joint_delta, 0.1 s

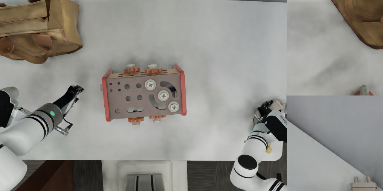R joints 32 85 -163 -81 -170 -77 -55, 335 -456 25, 39 -60 -70, -74 -66 15, 36. L joints -53 -68 129 86 100 70 -286, 404 197 183, 20 -15 -97, 82 -51 25, 31. Camera 489 4 858, -13 0 -99, 0 -100 0

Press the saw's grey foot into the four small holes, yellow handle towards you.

R505490505471506477499481 L473489488488478522449487
